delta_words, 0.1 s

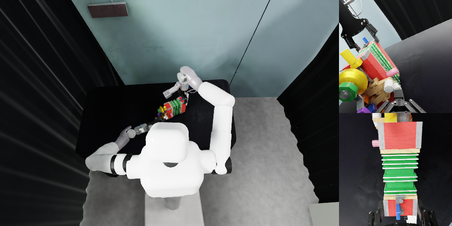R 94 1119 729, 0 100 0, -48 0 88, 60. L -37 1210 609, 89 9 46, 36 51 -79, 0. Camera 1278, 0 88 48, 100 0 0

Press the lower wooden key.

R right 0 close 40 L right 7 down 1 away 3 tipaway 0
